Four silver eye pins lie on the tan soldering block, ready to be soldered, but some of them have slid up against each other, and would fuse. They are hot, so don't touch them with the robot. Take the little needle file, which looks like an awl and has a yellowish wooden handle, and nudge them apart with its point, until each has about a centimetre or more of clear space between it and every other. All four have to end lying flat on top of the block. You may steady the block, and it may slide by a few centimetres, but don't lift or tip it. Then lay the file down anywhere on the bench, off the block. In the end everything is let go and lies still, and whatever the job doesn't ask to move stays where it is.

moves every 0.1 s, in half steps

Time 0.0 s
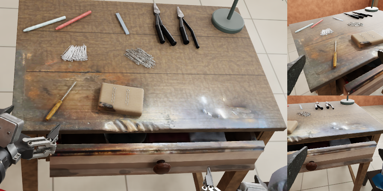C548 R582687375505529595600501494101e613694223 L481684398533528590594498466101e394695270

L504514522498500501460
L508528543497502503460
L510536557495502504460e490480561
L509538562495502504462e487472566
L506530550497502505474
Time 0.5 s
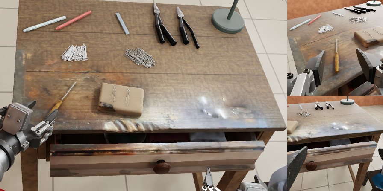C548 R582687375505529595600501494101e613694223 L483692409534532588593499464042e393692280

L509532545495502504486
L509532545495502504500e501482548
L508530542495502504500e493476548
L502522531
L505518524496502501500
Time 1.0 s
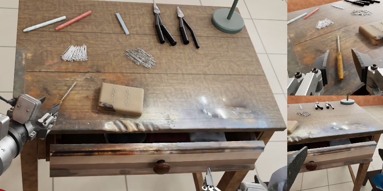C548 R582687375505529595600501494101e613694223 L486699418535536586593500462033e394690289

L505516519496502501500e495482526
L505514517497502503500e491476527
L500512516
L502510514
L501510512498500501500
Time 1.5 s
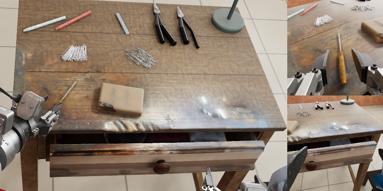C548 R582687375505529595600501494101e613694223 L486702421536539585592500461033e394687294

L505508511496502501500e492478523
L505508511e488474524
L498502509
L499504502
hold
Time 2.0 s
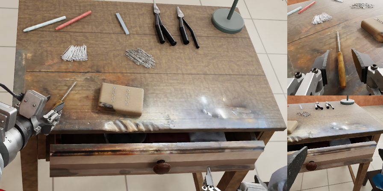C548 R582687375505529595600501494101e613694223 L487704423536540584592500460033e393684297

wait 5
L502502506
L505506509
L507506509
L507508509502500499500
L507508509504500499500e496490509
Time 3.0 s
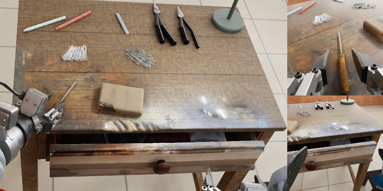C548 R582687375505529595600501494101e613694223 L488705425536539585592500460033e394685298

L506510507e494488510
L502512506502500501500
L502512508
L503512503502500499500
L503512503
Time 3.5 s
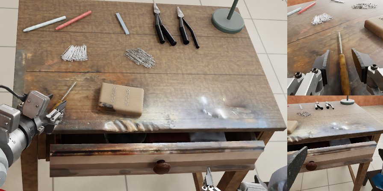C548 R582687375505529595600501494101e613694223 L488707427536537586592501461033e394684299

L502516501
L504520499
L503518497
L501516498
L501516498
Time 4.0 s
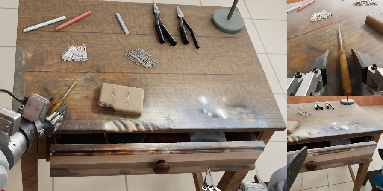C548 R582687375505529595600501494101e613694223 L489710427536537586592501461033e394684299

L503516497
L503518495
L503522495
L500500500500500500500
L500500500
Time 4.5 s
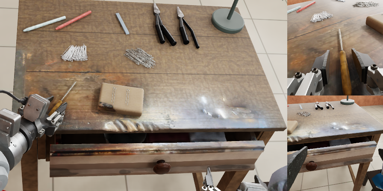C548 R582687375505529595600501494101e613694223 L489710428537535586592501461033e395685299

hold
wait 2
L500502500500500500467
L500500500500500500467
L500488500494508502479
L500474500488516503491
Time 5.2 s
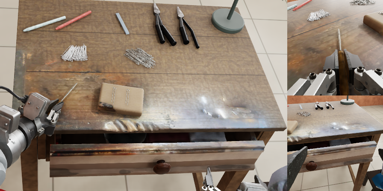C548 R582687375505529595600501494101e613694223 L489709427540539583590500457009e393682300

L495456505490524507491
L497444511490528507491
L496448516490528509491
L502452514492530508491e485430544
L504462513493530510491e491428548
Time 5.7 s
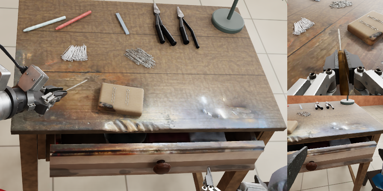C548 R582687375505529595600501494101e613694223 L492699427558551563574499433009e389669309

L504468515491528513491
L513474515491528513491
L517474516493530512491
L519478517493530512491e528436561
L521480517493528512491e534430563
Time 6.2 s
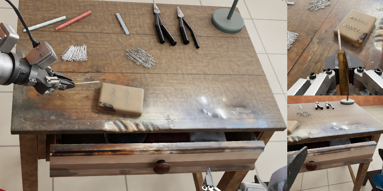C548 R582687375505529595600501494101e613694223 L496694428567561542554499416009e393656321

L521486517494530516491
L526490518496530516491
L528490519496528514491
L530494517496530516491
L530496517498530515491e582444556
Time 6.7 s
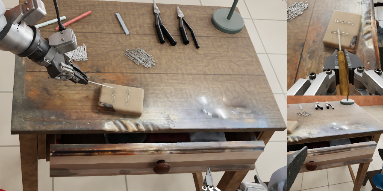C548 R582687375505529595600501494101e613694223 L504692429567572518527500404009e408643336

L528498517498528515491e586446548
L513500515499514511491
L512500513500512508491
L513504509500516508491
L519502509500516508491
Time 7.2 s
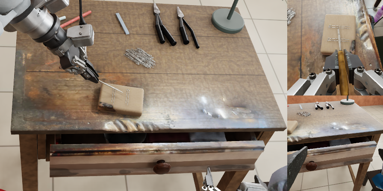C548 R582687375505529595600501494101e613694223 L510692431562579504506500400009e427635345

L511502509500512508491
L509502510500510508491
L512500507500510506491
L512502507502510506491
L506502507502510506491
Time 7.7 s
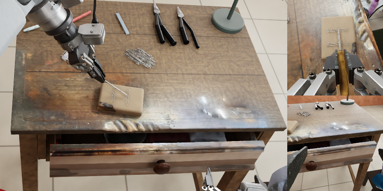C548 R582687375505529595600501494101e613694223 L514693432557582497495500400009e440632348

L504500505e535486505
L500500506
L491504505
hold
hold
